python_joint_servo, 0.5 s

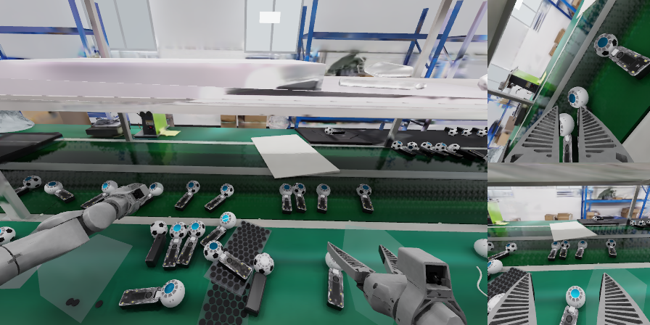R joints -143 5 8 -165 5 -24 6, 212 -260 206, 93 -1 -38, -2 -100 -2, 119. L joints 68 65 23 -100 -8 25 6, 543 455 114, 92 10 -39, -29 -50 -82, 35. Base. Camera -118 24 632, 87 1 -49, 2 -100 2
right.servo_j([-2.502, 0.082, 0.137, -2.888, 0.092, -0.422, 0.105])
right.gripper.move(0.119)
left.servo_j([1.180, 1.134, 0.403, -1.742, -0.142, 0.436, 0.097])
left.gripper.move(0.035)
base.move(0.000, 0.000, 0.000)

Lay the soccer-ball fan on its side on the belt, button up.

left.servo_j([1.319, 1.162, 0.255, -1.891, -0.322, 0.521, 0.148])
left.gripper.move(0.065)
